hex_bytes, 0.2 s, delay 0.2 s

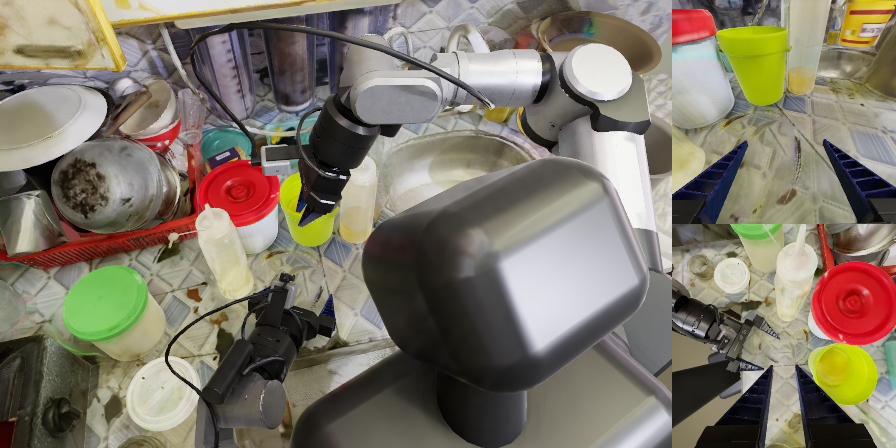R -63 602 445, -45 88 -12, -17 4 98, 31. L -62 784 391, 30 36 88, 95 0 -32, 103. Camera 824, 0 82 58, 100 0 0

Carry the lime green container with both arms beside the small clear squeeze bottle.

7DF8428247D67C2813B64800800800800800800000
